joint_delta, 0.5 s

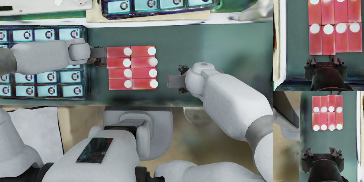R joints -101 -59 27 127 63 -9 -21, 288 -267 305, 0 14 -99, 100 1 0, 72. L joints 143 74 -56 -98 -81 23 13, 397 103 156, -1 -10 -99, -100 -1 1, 54. Camera 310 -189 1215, -8 12 -99, -1 -99 -12

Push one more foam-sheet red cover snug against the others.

L501505493500493506497499
